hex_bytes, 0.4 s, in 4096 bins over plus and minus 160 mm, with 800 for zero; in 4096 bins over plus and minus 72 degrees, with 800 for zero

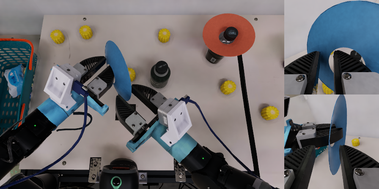R -38 451 125, -71 9 69, 68 32 66, 35. L -94 460 206, 62 22 76, 77 0 -63, 19. Camera 841, -1 96 27, 100 1 0

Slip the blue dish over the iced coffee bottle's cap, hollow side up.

7FC81D7FF8097FB803FFF7FE7F97FA8017FC804FFF
